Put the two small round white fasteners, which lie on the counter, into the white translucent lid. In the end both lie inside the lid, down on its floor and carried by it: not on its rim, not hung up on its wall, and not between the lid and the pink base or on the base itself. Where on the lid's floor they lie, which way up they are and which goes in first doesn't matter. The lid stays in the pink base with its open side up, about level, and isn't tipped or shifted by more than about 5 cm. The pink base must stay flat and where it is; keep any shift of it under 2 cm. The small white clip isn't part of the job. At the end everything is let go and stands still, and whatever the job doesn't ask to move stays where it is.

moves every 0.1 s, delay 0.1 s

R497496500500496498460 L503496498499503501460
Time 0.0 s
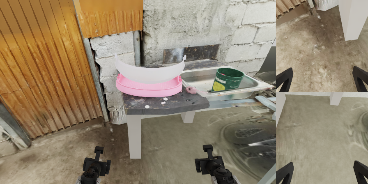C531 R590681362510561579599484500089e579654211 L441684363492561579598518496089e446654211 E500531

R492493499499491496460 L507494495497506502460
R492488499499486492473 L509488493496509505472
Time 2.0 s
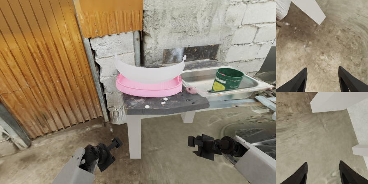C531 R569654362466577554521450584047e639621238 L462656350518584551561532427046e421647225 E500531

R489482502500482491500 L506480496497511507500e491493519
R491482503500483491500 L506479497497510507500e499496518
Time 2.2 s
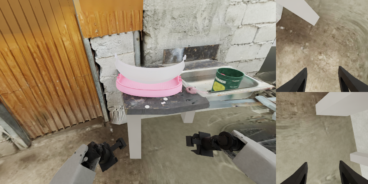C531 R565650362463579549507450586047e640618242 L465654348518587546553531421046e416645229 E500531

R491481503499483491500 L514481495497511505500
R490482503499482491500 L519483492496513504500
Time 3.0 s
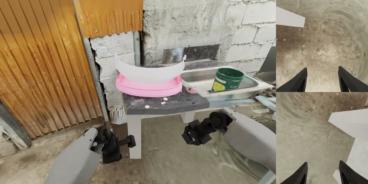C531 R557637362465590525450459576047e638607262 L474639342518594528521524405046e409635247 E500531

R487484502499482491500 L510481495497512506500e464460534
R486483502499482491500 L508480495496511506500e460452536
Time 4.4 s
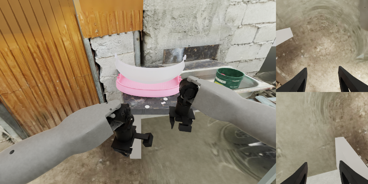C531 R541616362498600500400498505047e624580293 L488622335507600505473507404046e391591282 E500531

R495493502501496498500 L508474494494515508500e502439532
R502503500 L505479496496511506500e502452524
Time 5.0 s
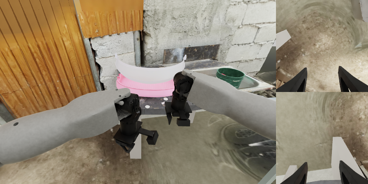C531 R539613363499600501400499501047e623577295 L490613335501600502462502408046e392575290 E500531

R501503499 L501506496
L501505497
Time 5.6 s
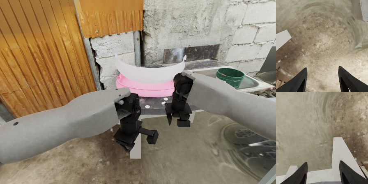C531 R540614363499600501400499501047e623577295 L489614334500600501462501408046e392576290 E500531

hold
B505499499
B510499499
B515499500
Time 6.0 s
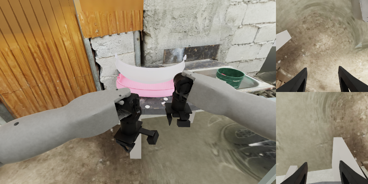C531 R540614363499600501400499501047e623577296 L490614334500600501461501408046e392576290 E500531

B518498500
B519498500
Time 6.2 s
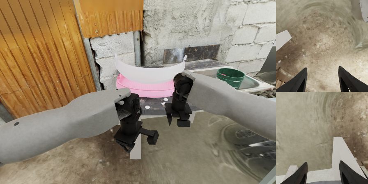C532 R538616368499600501400499501047e622579301 L489616339500600501461501408046e391578294 E500531

B520498500
B520498500
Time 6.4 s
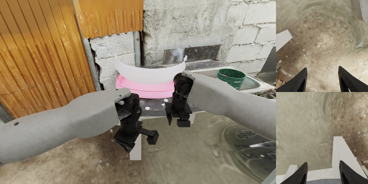C531 R543615367499600501400499502047e626578298 L493615338500600501461501408046e395577294 E500531

B520498500
B519498500
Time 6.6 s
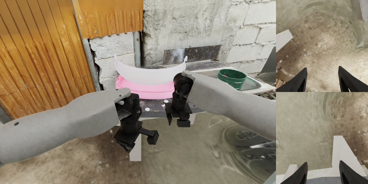C532 R543618365499600501400499502047e626581296 L493618336500600501461501408046e395580292 E500531

B519497500
B519497500
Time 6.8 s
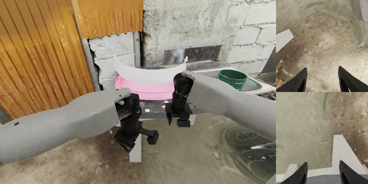C532 R540615369499600501400499501047e624578301 L490615339500600501461501408046e393576295 E500531

B519497500
B519498500
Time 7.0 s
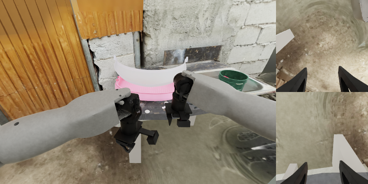C531 R542617365499600501400499501047e626580298 L492617336500600501462501408046e395579291 E500531

B519498500
B519498500
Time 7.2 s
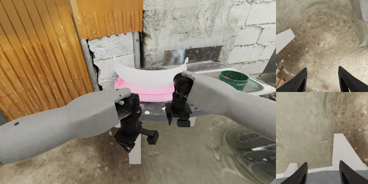C532 R541618365499600501400499501047e624581297 L491619336500600501461501408046e393580292 E500531

B520498500
B520497500
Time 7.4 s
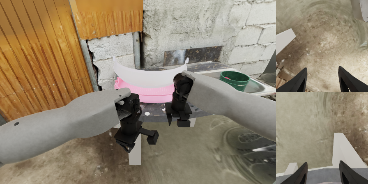C532 R542617366499600501400499502047e625580298 L492617337500600501460501408046e394579294 E500531

B520497500
B519497500
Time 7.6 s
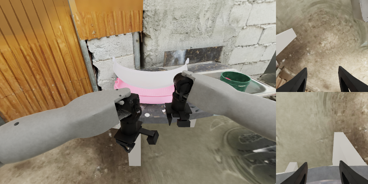C532 R542615364499600501400499502047e625578296 L492615336500600501461501408046e394577292 E500531

B519498500
B519498500
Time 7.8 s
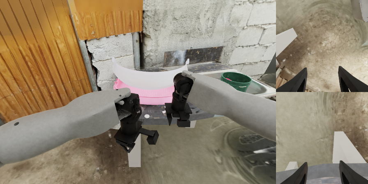C532 R542616367499600501400499503047e624579298 L491616338500600501460501408046e393578296 E500531

B519498500
B519498500
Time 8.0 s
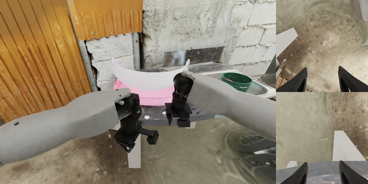C532 R539617364499600501400499503047e621580295 L489618336500600501459501409046e390579294 E500531

B520497500
B520497500
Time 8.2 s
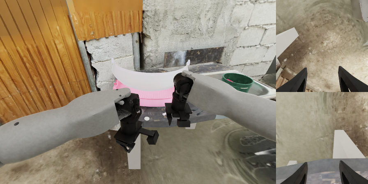C533 R541619363499600501400499503047e624582293 L491620334500600501460501409046e392581292 E500531

B520497500
B519497500
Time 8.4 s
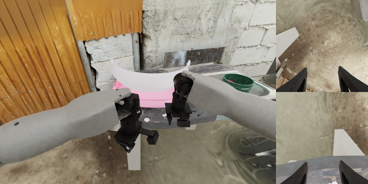C531 R541613369499600501400499502047e624576300 L491613340500600501460501408046e393575297 E500531

B519498500
B519498500
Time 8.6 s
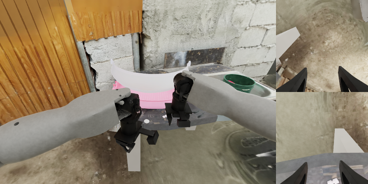C532 R541618366499600501400499502047e624581298 L491618337500600501461501408046e393580293 E500531

B519498500
B519498500
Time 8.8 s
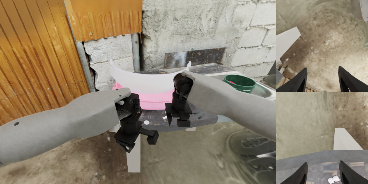C532 R541617365499600501400499502047e624580296 L491617336500600501461501408046e393579292 E500531

B519498500
B519497500
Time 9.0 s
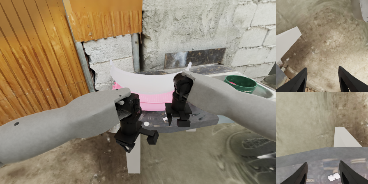C533 R542617363499600501400499502047e625580295 L492618334500600501461501408046e394579290 E500531

B520497500
B520497500
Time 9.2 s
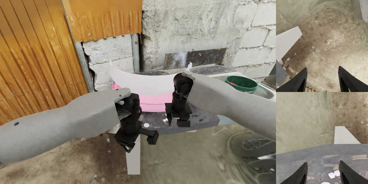C533 R542617363499600501400499502047e625580295 L492618334500600501461501408046e394579290 E500531

B520498500
B520498500
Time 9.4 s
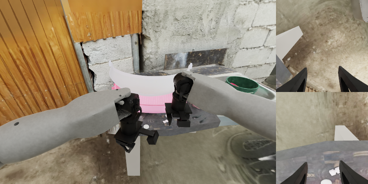C532 R540616365499600501400499502047e623579297 L490617336500600501461501408046e392578293 E500531

B519498500
B519498500
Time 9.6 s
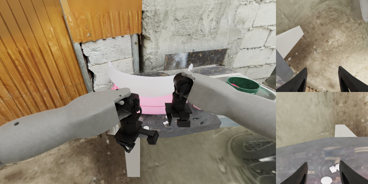C532 R543612363499600501400499502047e626575295 L493612334500600501461501408046e395574291 E500531

B519497500
B519497500
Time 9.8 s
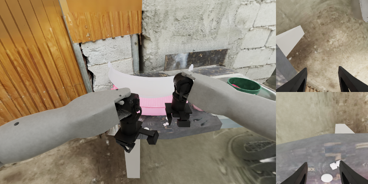C532 R542615367499600501400499502047e626578298 L492615338500600501461501408046e394577294 E500531

B519497500
B519498500
